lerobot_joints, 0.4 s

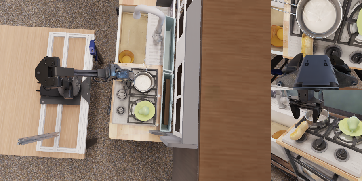R joints 9 1 26 3 65 -4, 263 39 94, -4 2 -100, 16 -99 -2, 55. Camera 315 -122 1033, 0 13 -99, 100 5 0
{"j1.pos": 8.9, "j2.pos": 1.0, "j3.pos": 26.2, "j4.pos": 2.6, "j5.pos": 64.7, "j6.pos": -3.9, "grip.pos": 99}

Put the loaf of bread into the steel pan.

{"j1.pos": 13.7, "j2.pos": 0.4, "j3.pos": 30.9, "j4.pos": 2.2, "j5.pos": 59.9, "j6.pos": 5.5, "grip.pos": 100}
